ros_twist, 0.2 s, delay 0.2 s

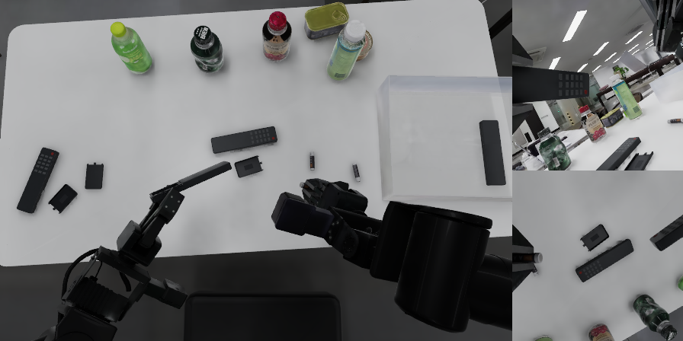R 407 -92 170, 50 30 -81, 85 -35 40, 10. L 390 161 193, 83 -55 1, 27 40 -87, 38. Camera 304 1 853, 20 2 -98, 1 -100 -2

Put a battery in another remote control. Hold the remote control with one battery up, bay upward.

right_twist: {linear: {x: 0.025, y: 0.065, z: 0.076}, angular: {x: -0.37, y: 0.32, z: 0.89}}
right_gripper: {position: 0.000}
left_twist: {linear: {x: -0.001, y: -0.094, z: 0.011}, angular: {x: 0.46, y: -0.78, z: -0.19}}
left_gripper: {position: 0.022}
